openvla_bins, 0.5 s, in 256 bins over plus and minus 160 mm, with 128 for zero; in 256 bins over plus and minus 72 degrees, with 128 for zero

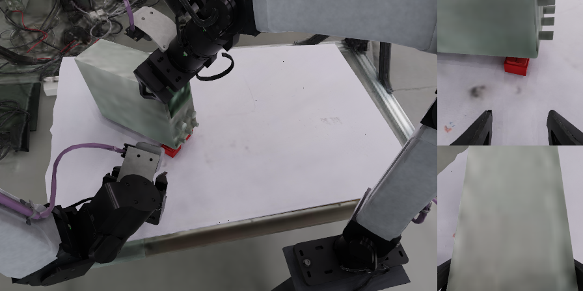R -103 -120 550, -55 22 81, 51 -68 53, 81. L -125 54 573, 18 -41 89, 96 29 -6, 42. Camera 569, 11 -56 -82

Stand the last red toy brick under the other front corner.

127 131 132 128 128 128 177 128 128 128 128 128 128 116
